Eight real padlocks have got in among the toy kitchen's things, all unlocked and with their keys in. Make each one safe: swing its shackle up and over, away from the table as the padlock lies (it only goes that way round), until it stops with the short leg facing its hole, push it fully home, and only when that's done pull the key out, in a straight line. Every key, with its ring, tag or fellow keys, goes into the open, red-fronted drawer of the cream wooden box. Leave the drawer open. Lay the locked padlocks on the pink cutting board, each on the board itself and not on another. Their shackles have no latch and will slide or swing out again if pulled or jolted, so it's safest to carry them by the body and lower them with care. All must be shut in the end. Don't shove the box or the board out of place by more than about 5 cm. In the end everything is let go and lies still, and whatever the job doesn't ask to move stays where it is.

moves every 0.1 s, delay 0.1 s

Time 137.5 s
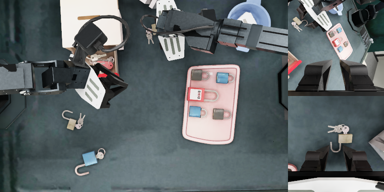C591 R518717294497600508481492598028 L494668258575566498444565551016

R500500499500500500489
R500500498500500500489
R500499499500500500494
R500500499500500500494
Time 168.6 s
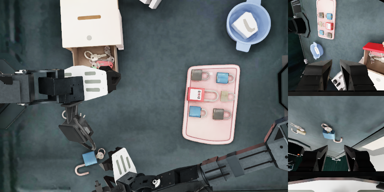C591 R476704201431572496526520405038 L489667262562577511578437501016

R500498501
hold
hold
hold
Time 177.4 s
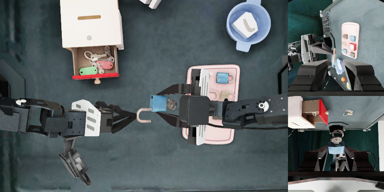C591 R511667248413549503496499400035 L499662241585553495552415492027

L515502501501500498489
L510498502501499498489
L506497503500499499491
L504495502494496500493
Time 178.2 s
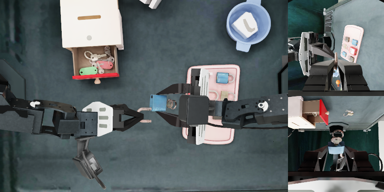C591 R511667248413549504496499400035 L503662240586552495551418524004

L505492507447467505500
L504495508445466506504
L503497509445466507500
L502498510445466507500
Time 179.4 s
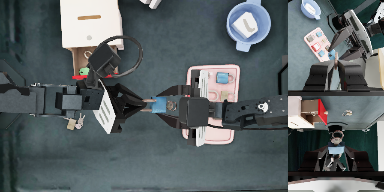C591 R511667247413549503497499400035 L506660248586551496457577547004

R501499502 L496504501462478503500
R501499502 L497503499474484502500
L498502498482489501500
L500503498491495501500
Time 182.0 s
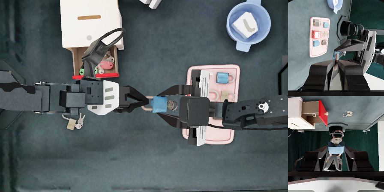C591 R512668248413549504495499400035 L507663249586551496449585489016

L501501498501501500524
R500501492 L501499499501501500506
R499500492
R500501493
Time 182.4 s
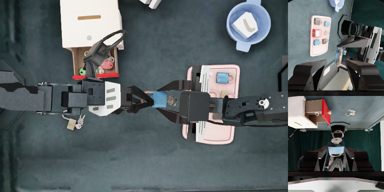C591 R511667249413549505494499400035 L507664248586551495449585489040

R500501494
R500502496 L497495501
R500502498 L493493502
R499501501501500499490 L486487503501500500500
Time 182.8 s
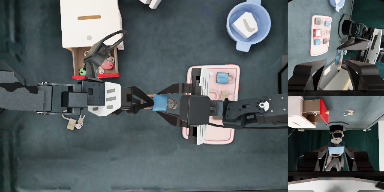C591 R511667248413549504496500400035 L507664248585552495448585489040

R498500503504499499490 L480482503501500501500
R497499508518495496490 L484481503504501509500
R495499514530491493490 L491481503505502516500
R494499518538487489490 L499480502507504522500
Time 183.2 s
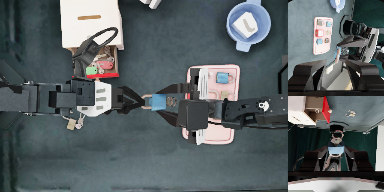C591 R511666249413550506501514401035 L502658249582557496442581493040

R494500518540485486490 L503481502508505525500
R496501518540484483490 L501487502506504521500
R497502518539483482490 L499489503505503515500
R499503516537481480490 L499493502503502508500
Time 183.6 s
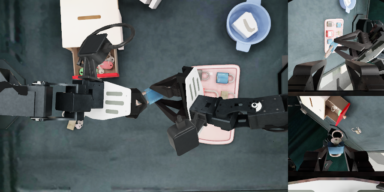C591 R509665254419557515528561426035 L502653249563577496423563502040

R500504515535479479490 L499496503501500504500
R501504511533477478490 L500497502
R501505509532475477490 L500499502
R502505505530472477490
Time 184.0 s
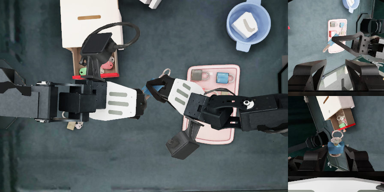C591 R508666257429567522565574484035 L502652249559581497419559504040

R502505503528470477490 L500499502
R503505501526467477490
R504505499524465477490
R505505496522462478490
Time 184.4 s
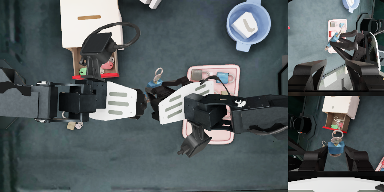C591 R509666257438576521577553535035 L502652249559581497419559504040

R505505494521460478490
R505503491519457480490
R506503489517455481490
R505502488514456484490
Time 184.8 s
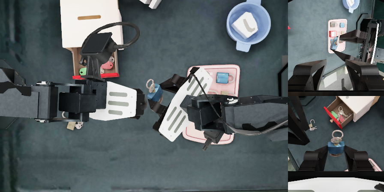C591 R510667252449585513551517584035 L502652249559581497419559504040

R506501487511458486490
R504500493506472491490
R503502498503486494490
R502502502501496497490
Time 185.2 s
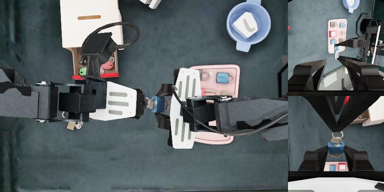C591 R511667247457590504508500600035 L502652249559581497419559504040

R501503503
R501502504
R501502504
R501502503
R501502504
R501502504
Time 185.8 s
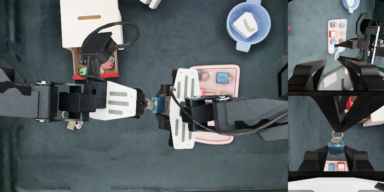C591 R511667247458591503506499600035 L502652249559581497419559503040

R500501503
hold
hold
L505507500500500499494
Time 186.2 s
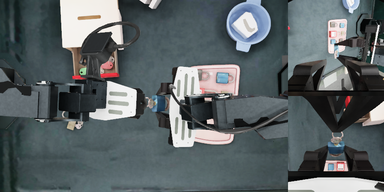C591 R511667248459591503506499600035 L502652249559581497419559503040

L509514500500500500494
L512521498500500500489
L512525498500500501489
L511525498500500502489
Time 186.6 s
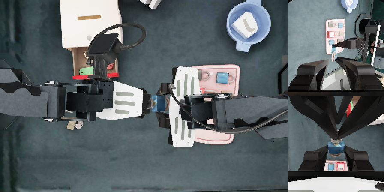C591 R511667248459591503506499600035 L507655249561579497421561503027

L510522498500500502489
L506517497500501502489
L502512499500500501490
L499509499500500501492
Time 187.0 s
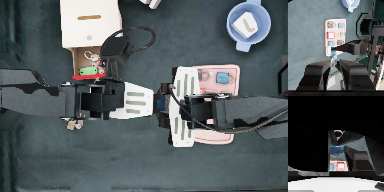C591 R511667248459591503506499600035 L510659249560580497420560503011

L498507499500500501494
L498506499500500501495
L499504499
L499503499
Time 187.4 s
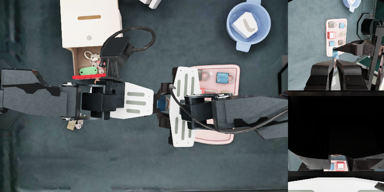C591 R511667248459591503506499600035 L509660249560580497420560503002

L499504499
L498500499
L496498500501501501504
L492493501
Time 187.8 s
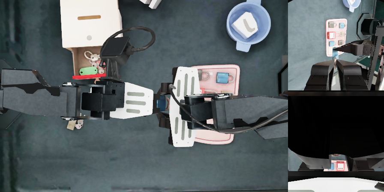C591 R511667248459591503506499600035 L509661249560580497420560503002

L489488501
L485480501
R503500500 L481474501
R503501499 L483476501
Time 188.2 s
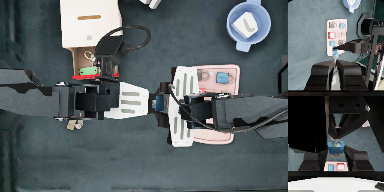C591 R511667248458591504506499600035 L506656249560580497420560503002

R502500499 L487483500
L493488500
L496489500
L498492500
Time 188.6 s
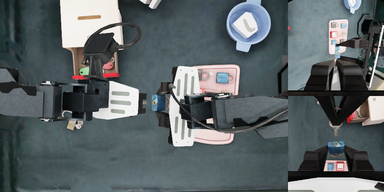C591 R511667248459591504507499600035 L503654249558581497419558503002

L499492499
L498492499
L499493499
L499494499
L499497499
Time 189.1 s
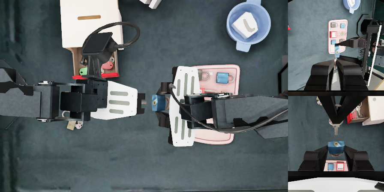C591 R511667248459591504507499600035 L502653249559581497419559503002

L499498499
hold
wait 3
R504508495499500496490 L497505505500499501490
R509517491498500492490 L494511510500498503500
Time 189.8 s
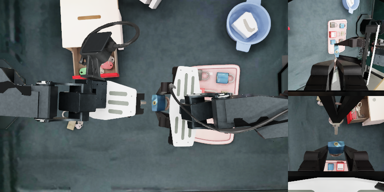C591 R512667248459591503507499600035 L502652249559581497420559504002

R523535482496500482490 L486525521501497506500
R534552471495500474490 L479537532502496510500
R547562464494500466490 L471545538502495512500
R555563462495500463490 L465549540501494514500
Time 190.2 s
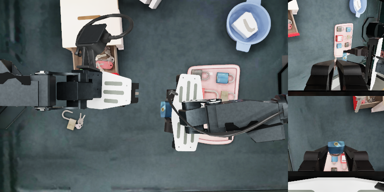C591 R519677242477597500507502600035 L497659255554584500416554503002

R562557465496500461490 L461550538500494514500
R565552467497500461490 L458552534499494515500
R563545472499500463490 L457551529499494514500
R560539476500500465490 L458551525498495513500
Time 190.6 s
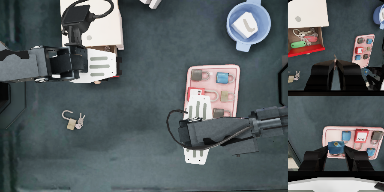C591 R540697230524597496508502600035 L482677269538592503408538497002

R546535483501500473490 L466551518498496510500
R535533489501500480490 L473552513498496508500
R523530495501500488490 L481549507498497505500
R516527498501501492490 L486549504498498504500
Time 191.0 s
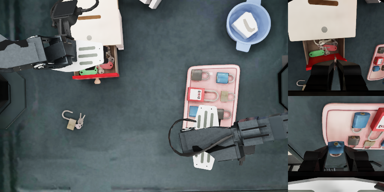C591 R551706226544590496508500600035 L474690273532595503405532495002

R511523499501500495490 L490543502499498504500
R510521499501500495490 L493537501499498503500
R510516499501500496490 L493527501499499503500
R510512499501500496490 L494520500499499503500
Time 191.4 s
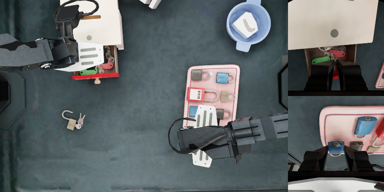C591 R551712226546589497509499600035 L473701274531595502405531494002

R510509499500499496490 L493514500499499503500
R510507499500499495490 L493512501499498503500
R510506499501499495490 L494510500499498503500
R510505500501500495490 L494510500499499503500
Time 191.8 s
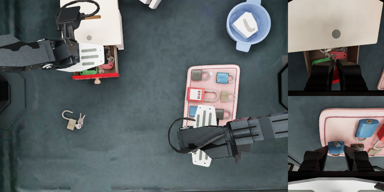C591 R552713226546589496509500600035 L473703274531595503405531494002

R510504500501500496490 L493510500499498503500
R508504500501500497490 L493509500499498503500
R505503499 L495507500
R503502500 L497504501
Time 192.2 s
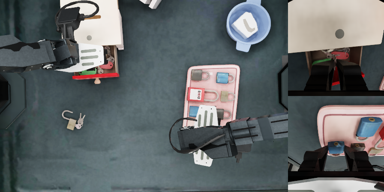C591 R553714226548588497508499600035 L472704274529596502405530494002

R502501500 L497503501
L498503501
L498503500
L498502500
L498502500
L499502501
L499502501
L498502500
L498502500
L498502500
hold
L498502500
hold
L498502500
R500501500500500500514 L498502500500501501516
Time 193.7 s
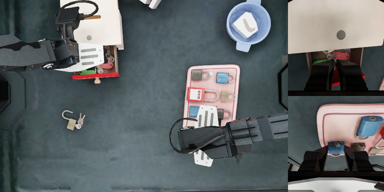C591 R554714226549587497509498600035 L472705274529596502405529492001

R500501500500500500511 L499501500500501501516
R500501500500500500508 L500501500500500500511
L501498500
L502498500
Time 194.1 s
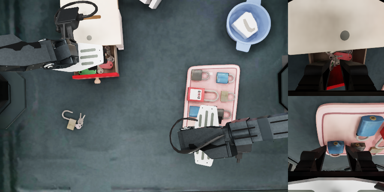C591 R554715226549587498508498600044 L471706274528596502404528492016

L502498500
L502497500
L501498500
hold
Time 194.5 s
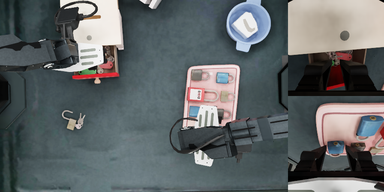C591 R554715226549587498508498600044 L471706274528596502404528492016

R499497500 L502492500
R499494499 L502487500
R498489501500501501500 L503474499500503500500
R496482501501503503500 L505463498501505500500
